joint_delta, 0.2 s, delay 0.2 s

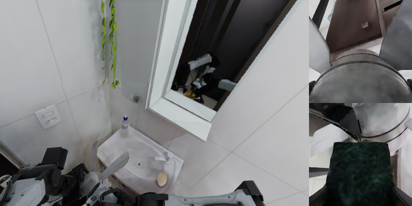R joints 68 73 55 -42 17 20, 160 40 207, 45 33 -83, 68 -73 7, 58. L joints -10 88 58 -52 30 -107, 265 100 150, 3 -52 -85, 100 8 -2, 93. Camera 48 23 763, 67 -42 -61, -39 -90 19

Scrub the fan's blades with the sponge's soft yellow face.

R495503497511492488485 L503498501493500501481
